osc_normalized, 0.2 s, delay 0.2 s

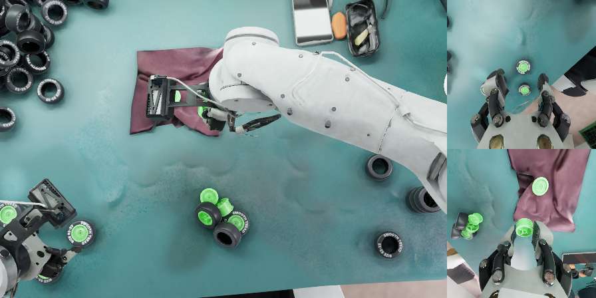R 438 24 87, 4 27 -96, 99 -14 1, 33. L 238 292 111, 27 -32 -91, -76 -64 0, 66. Camera 225 17 960, 16 -1 -99, -9 -100 0

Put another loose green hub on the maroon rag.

[0.070, 0.007, -0.159, 0.040, -0.017, -0.133, 0.70, 0.000, 0.000, 0.000, 0.000, 0.000, 0.000, -0.10]
